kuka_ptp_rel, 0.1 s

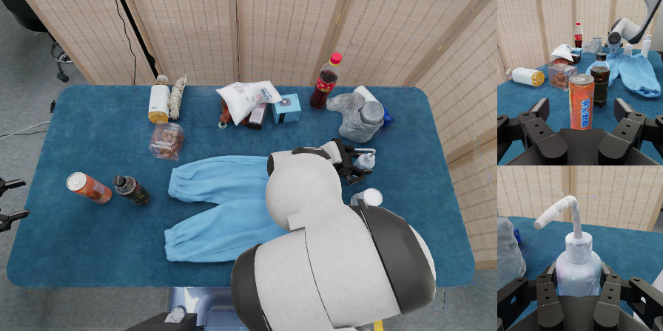R joints 42 43 -36 -120 -68 127 103, 560 -381 66, 18 -93 -31, -98 -21 4, 47. L joints 51 36 14 -104 -57 74 106, 397 566 172, 43 -87 -24, -90 -44 0, 78. Camera 229 -20 847, 37 0 -93, 2 -100 0

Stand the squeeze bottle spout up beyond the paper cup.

R: PTP_REL {A1 0.01, A2 0.07, A3 0.00, A4 0.05, A5 0.01, A6 -0.07, A7 0.05}
R: GRIP(7.1)
L: GRIP(78.2)
